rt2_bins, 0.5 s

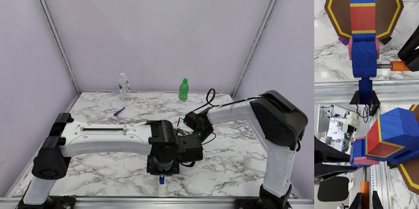R 148 -82 118, -61 74 -28, 41 -1 -91, 11. L 98 -23 127, 26 0 -97, -3 -100 -1, 16. Camera -174 1 659, 77 -1 -64, 0 -100 1

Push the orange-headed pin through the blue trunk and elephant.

0 127 130 128 126 127 128 255 128 128 128 128 129 127 255
